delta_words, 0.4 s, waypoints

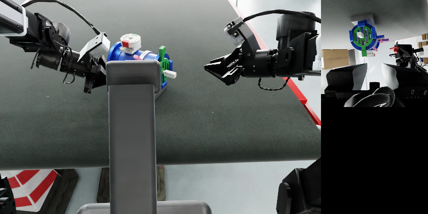R 115 309 498, -77 35 53, -59 -9 -80, 29. L -112 362 531, 89 44 12, -8 -11 99, 10. Camera 507, -1 66 75, 100 1 0

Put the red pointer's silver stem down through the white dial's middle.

R left 49 down 2 away 2 tipaway 6 ccw 11 tipleft 7 close 1 L right 37 up 22 near 18 tipaway 4 cw 2 tipright 10 close 10
